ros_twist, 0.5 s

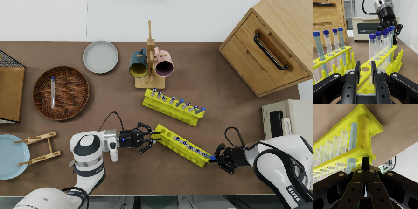R 342 -223 104, -22 62 -75, -95 -33 1, 0. L 451 11 128, 7 -99 -11, -100 -7 -1, 22. Camera 464 36 897, 16 -3 -99, -1 -100 2

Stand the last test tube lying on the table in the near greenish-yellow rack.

right_twist: {linear: {x: 0.000, y: 0.000, z: 0.000}, angular: {x: 0.00, y: 0.00, z: 0.00}}
right_gripper: {position: 0.000}
left_twist: {linear: {x: 0.015, y: 0.118, z: -0.005}, angular: {x: 0.38, y: 0.27, z: 0.02}}
left_gripper: {position: 0.022}
